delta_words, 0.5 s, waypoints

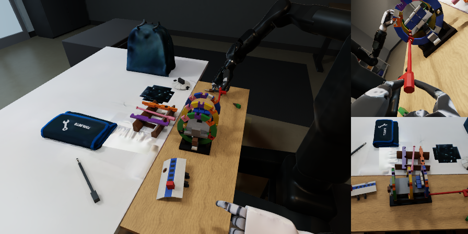R 202 496 795, -7 18 -98, -64 74 18, 14, tips 9 95 175, 10 130 186, -6 89 119, -24 94 123, -44 99 121. L 99 423 221, -61 49 62, -71 -69 -15, 24, tips -13 103 175, -12 150 179, 3 103 116, 23 104 115, 41 111 118. Camera 570, 0 63 77, 100 0 0

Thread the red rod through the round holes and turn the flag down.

R left 3 down 1 near 10 tipaway 0 close 14t500500500i500500500r500500500 L right 0 tipaway 0 open 4t500500500i500500500
